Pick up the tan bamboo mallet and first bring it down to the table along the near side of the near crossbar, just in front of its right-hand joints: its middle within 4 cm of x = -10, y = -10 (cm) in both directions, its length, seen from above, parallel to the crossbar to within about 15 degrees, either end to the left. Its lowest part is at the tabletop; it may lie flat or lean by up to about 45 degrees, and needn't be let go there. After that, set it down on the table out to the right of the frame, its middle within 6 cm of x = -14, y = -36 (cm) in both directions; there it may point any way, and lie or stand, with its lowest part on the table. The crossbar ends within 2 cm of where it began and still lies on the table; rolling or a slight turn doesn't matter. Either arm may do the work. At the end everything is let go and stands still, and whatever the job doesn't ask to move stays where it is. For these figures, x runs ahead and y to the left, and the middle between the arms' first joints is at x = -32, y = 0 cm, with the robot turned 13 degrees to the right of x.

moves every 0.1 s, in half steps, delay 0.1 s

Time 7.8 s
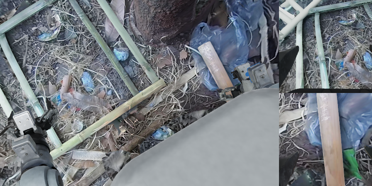C578 R573783320484591539591499542102e638661238 L421745297469558576592498539101e470688155

Re505498512
Re507494513
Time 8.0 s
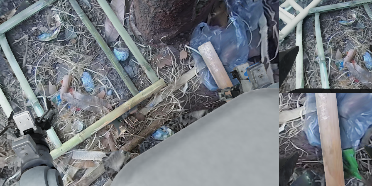C578 R573783320484591539591498541102e638662239 L421745297469558576592498539101e470688155

hold
hold
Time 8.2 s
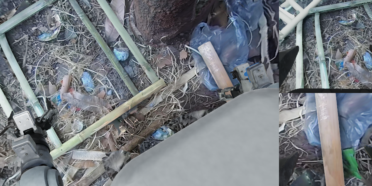C578 R573783320485591539591498541102e638661240 L421745297469558576592498539101e470688155

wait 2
R498520508
R496542516
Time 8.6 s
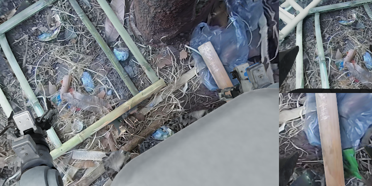C578 R573784320485591539591498541102e638662240 L421745297469558576592498539101e470688155

R494550519499498502482
R494544515497498501482e493524537
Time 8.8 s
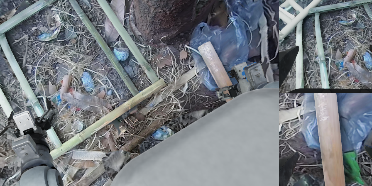C578 R573788322484591539591498541100e637665242 L421745297469558576592498539101e470688155

R497534514498500499487e495518534
R498528512
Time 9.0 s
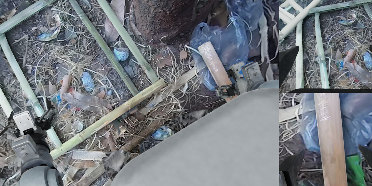C578 R572792323484591538591499542086e636667245 L421745297469558576592498539101e470688155

R498522508
R497518505500500500487
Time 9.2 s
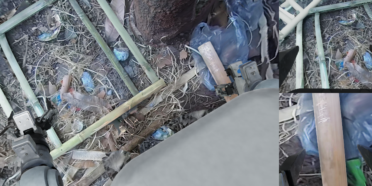C578 R572795325484591538591498542084e635669247 L421745297469558576592498539101e470688155

R495516504500500500487
R495516504500500500491e500504521
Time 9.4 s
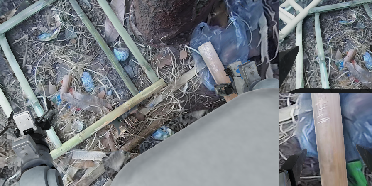C578 R572797325484591538591498542077e634670248 L421745297469558576592498539101e470688155

R495514504e502502522
R500514504
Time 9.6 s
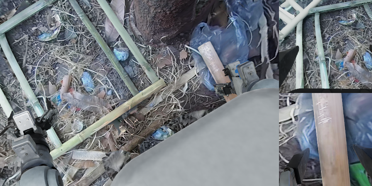C578 R571798326484591538591499541072e634671249 L421745297469558576592498539101e470688155

R499510502
R499504502500500500460
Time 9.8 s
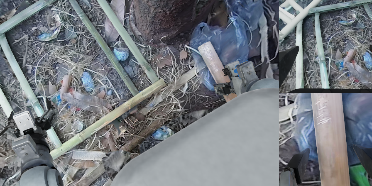C578 R571799326484591538591498542072e634671251 L421745297469558576592498539101e470688155

R498502499500500500460
R498502499500500500460
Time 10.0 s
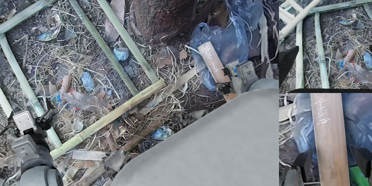C578 R571800327484591538591498542054e634671251 L421745297469558576592498539101e470688155

R498502499500500500460
R501502498500500500460
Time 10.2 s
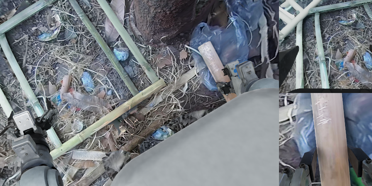C578 R571800327484591538591498542047e634671251 L421745297469558576592498539101e470688155

R501502498500500500460
hold
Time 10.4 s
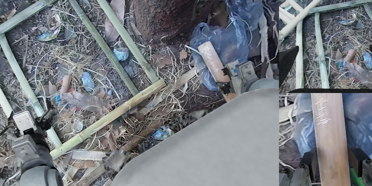C578 R571800327484591538591498542047e634671251 L421745297469558576592498539101e470688155

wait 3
R501474498
R501448498
R480422496502486501490
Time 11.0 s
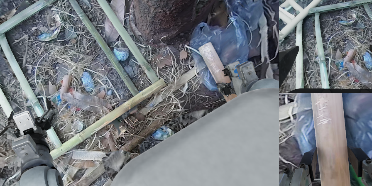C578 R571797325485592537591498541047e635669250 L421745297469558576592498539101e470688155

R459414491504474502490
R443436480501466503490e536450552
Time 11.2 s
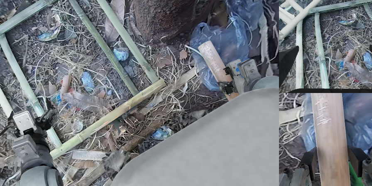C578 R570790324483592537588498547047e638665252 L421745297469558576592498539101e470688155

R438460475501462503490e526462565
R438478472502460501490
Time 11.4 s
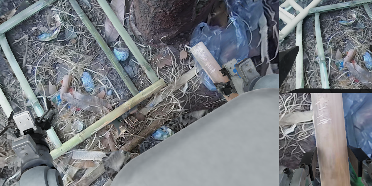C578 R565785322478591534582498557047e642660256 L421745297469558576592498539101e470688155

R436486472502462501490
R436490472499462502490
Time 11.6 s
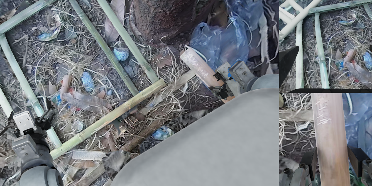C578 R559783319474591531573498568047e643658262 L421745297469558576592498539101e470688155

R437492474499462502490e496496562
R437494477501462503490e493500562
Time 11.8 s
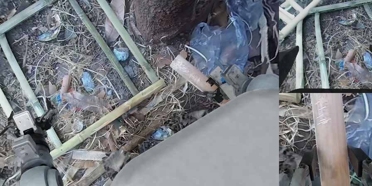C578 R553783315470592527563498578047e642658267 L421745297469558576592498539101e470688155

R437494474501460503490
R438496472502462501490
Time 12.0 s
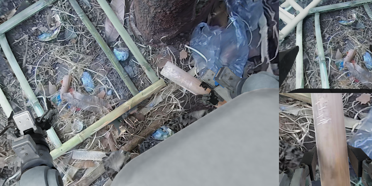C578 R547783312466591522551499586047e642659272 L421745297469558576592498539101e470688155

R438494475502462501490
R437494474501462503490
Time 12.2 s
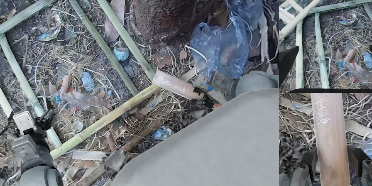C578 R542783309463591517539498592047e640660276 L421745297469558576592498539101e470688155

R438494475501462503490
R440496476500464500490e474516552
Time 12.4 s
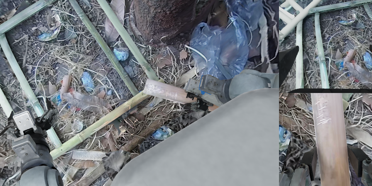C578 R536783305461591512526498597047e638662280 L421745297469558576592498539101e470688155

R438496475500464500490e469520552
R437494477502462501490
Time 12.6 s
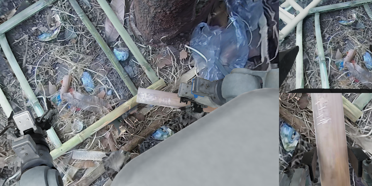C578 R531783302460591506513499599047e635664284 L421745297469558576592498539101e470688155

R439494478501462503490
R438494475501462503490
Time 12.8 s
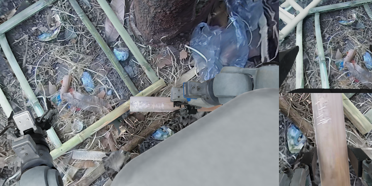C578 R525783299460591501499498600047e632666289 L421745297469558576592498539101e470688155

R440496476502464501490
R438498472499464502490
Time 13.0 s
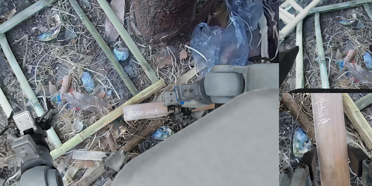C578 R520783296460591495485498599047e628669292 L421745297469558576592498539101e470688155

R438500472499462502490
R439508478502462501490
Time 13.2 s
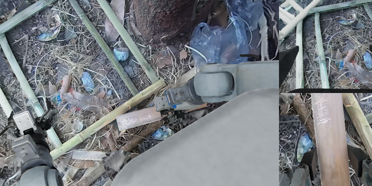C578 R515783293461591489472499596047e623672296 L421745297469558576592498539101e470688155

R437512477501462503490
R448530478501468503490
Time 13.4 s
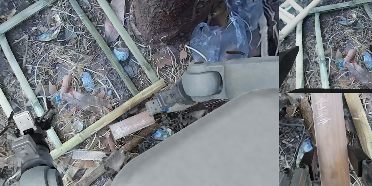C578 R509784290462591484459499591047e617676300 L421745297469558576592498539101e470688155

R462542486502478501490
R476544489501484498490
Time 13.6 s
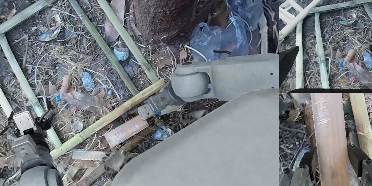C578 R504788288463591481449498586047e611679302 L421745297469558576592498539101e470688155

R484526496500488500490
R490522501
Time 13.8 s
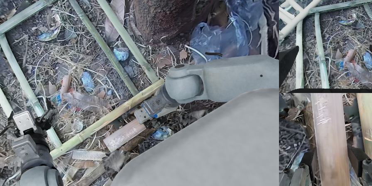C578 R502792287465591479445498583047e607681303 L421745297469558576592498539101e470688155

R497524505
R497524501
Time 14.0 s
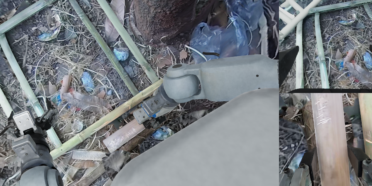C578 R502794287465591478443498582047e606682303 L421745297469558576592498539101e470688155

R497518501
R498514499
